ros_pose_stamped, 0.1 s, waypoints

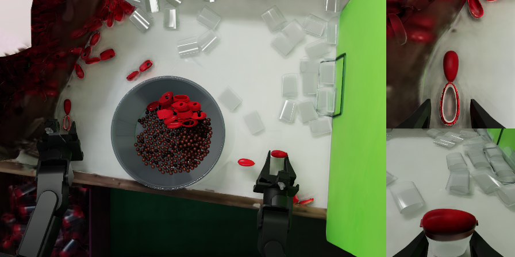R 560 -232 39, 92 -14 -36, -14 -99 0, 38. L 647 301 21, 75 1 -66, 1 -100 1, 37. Camera 563 -22 1298, 6 0 -100, -2 -100 0
right_pose: {position: {x: 0.5603, y: -0.2317, z: 0.0385}, orientation: {x: 0.822, y: -0.058, z: 0.564, w: 0.043}}
right_gripper: {position: 0.0385}
left_pose: {position: {x: 0.6465, y: 0.3009, z: 0.0207}, orientation: {x: -0.912, y: -0.008, z: -0.409, w: 0.001}}
left_gripper: {position: 0.0370}

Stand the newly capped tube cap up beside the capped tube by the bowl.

right_pose: {position: {x: 0.5601, y: -0.2312, z: 0.0386}, orientation: {x: 0.823, y: -0.058, z: 0.563, w: 0.043}}
right_gripper: {position: 0.0331}
left_pose: {position: {x: 0.6460, y: 0.3005, z: 0.0110}, orientation: {x: -0.913, y: -0.003, z: -0.408, w: 0.004}}
left_gripper: {position: 0.0378}
